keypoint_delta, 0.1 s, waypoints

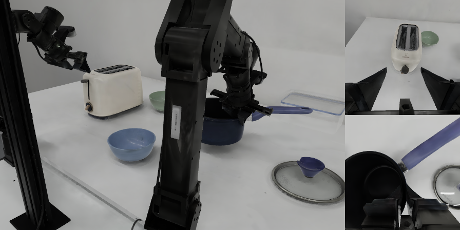R 191 330 750, 22 89 40, 75 11 -65, 5. L -323 240 997, 39 70 59, 84 0 -54, 87. Camera 433, 0 38 92, 100 0 0

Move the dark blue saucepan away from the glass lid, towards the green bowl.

R472505530494503496488502506 L499501500505498498497498502
